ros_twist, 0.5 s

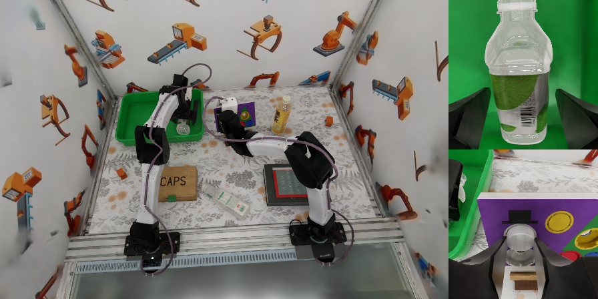R 462 6 137, 95 13 -29, 14 -99 2, 31. L 541 199 38, 38 -2 -93, -15 -99 -4, 81. Camera -193 27 950, 52 -1 -85, -5 -100 -2

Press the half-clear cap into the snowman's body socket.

right_twist: {linear: {x: -0.001, y: -0.001, z: -0.008}, angular: {x: 0.11, y: 0.06, z: -0.07}}
right_gripper: {position: 0.027}
left_twist: {linear: {x: 0.000, y: 0.000, z: 0.000}, angular: {x: 0.00, y: 0.00, z: 0.00}}
left_gripper: {position: 0.082}
